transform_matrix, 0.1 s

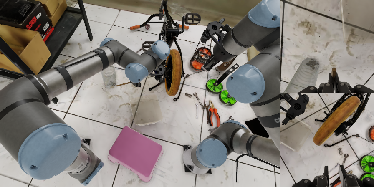R 301 -266 421, 21 13 -97, 74 -67 7, 21. L 348 43 200, 8 39 -92, -99 -10 -13, 5. Camera -137 -13 978, 47 1 -88, 6 -100 2
right matrix: 0.641 0.739 0.208 0.301 0.731 -0.670 0.129 -0.266 0.235 0.069 -0.969 0.421; gripper: 0.021
left matrix: 0.139 -0.987 0.084 0.348 -0.917 -0.097 0.386 0.043 -0.373 -0.131 -0.919 0.200; gripper: 0.005

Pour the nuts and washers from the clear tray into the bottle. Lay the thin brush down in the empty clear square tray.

right matrix: 0.641 0.739 0.208 0.301 0.731 -0.670 0.129 -0.266 0.235 0.069 -0.970 0.421; gripper: 0.022
left matrix: -0.207 -0.949 0.235 0.283 -0.800 0.303 0.518 -0.039 -0.563 -0.081 -0.822 0.152; gripper: 0.000
